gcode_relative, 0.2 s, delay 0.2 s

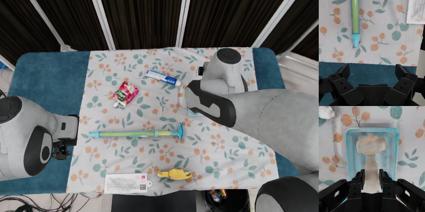R 572 -208 88, -1 0 -100, -1 -100 0, 27. L 367 311 163, 0 0 -100, -100 -7 0, 84. Camera 232 -9 867, 37 -1 -93, 2 -100 2

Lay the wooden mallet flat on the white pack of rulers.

T1 G91 G1 X-2.2 Y1.9 Z0.1 A0.0 B-0.1 C-0.6 S0.4
T2 G91 G1 X0.0 Y0.0 Z0.0 A0.0 B0.0 C0.0 S84.0
